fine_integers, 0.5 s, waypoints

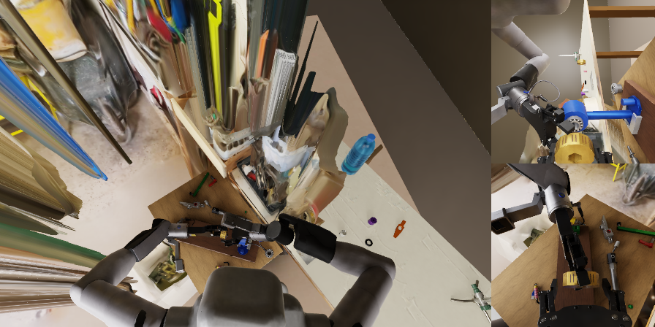R 319 86 113, 16 69 -70, 98 -22 0, 70. L 320 100 100, 5 -100 1, -1 -1 -100, 58. Camera 37 12 1202, 47 2 -88, 5 -100 1
31853,8573,11329,-19717,-15797,-8257,6994,32047,10037,10049,-631,21932,-22104,5815

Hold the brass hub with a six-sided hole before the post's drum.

31963,9091,10847,-19715,-15795,-8228,6964,32066,10020,10139,-609,21904,-22123,1673
